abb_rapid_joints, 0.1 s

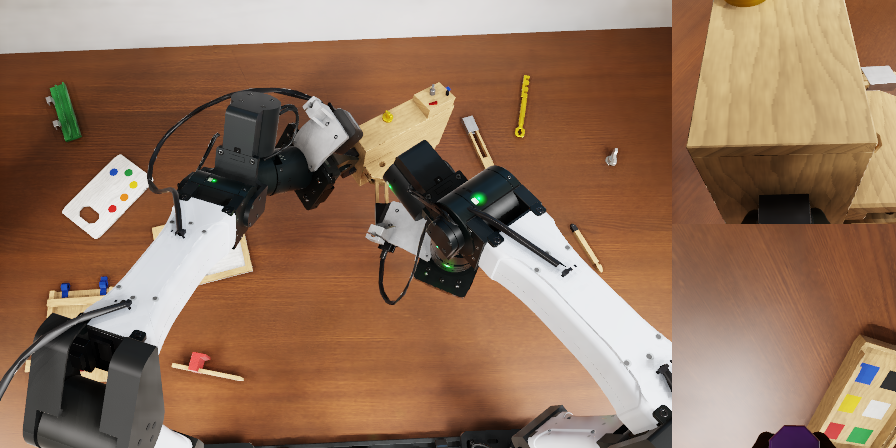R joints 33 88 80 -78 11 -31, 250 -130 183, 15 -13 -98, 87 -45 19, 12. L joints -20 98 69 -10 34 25, 403 -2 194, 40 -75 -52, -88 -48 1, 14. Camera 27 32 896, 37 -2 -93, -5 -100 0
T_ROB_R: MoveAbsJ [32.7,87.9,79.7,-78.4,10.9,-30.9], vmax, fine, tool0;
T_ROB_R: g_MoveTo 12.1;
T_ROB_L: MoveAbsJ [-20.2,97.6,68.9,-10.5,33.7,24.6], vmax, fine, tool0;
T_ROB_L: g_MoveTo 14.3;

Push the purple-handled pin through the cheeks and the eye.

T_ROB_R: MoveAbsJ [29.3,86.7,83.3,-74.4,4.8,-25.8], vmax, fine, tool0;
T_ROB_R: g_MoveTo 0.0;
T_ROB_L: g_MoveTo 0.0;
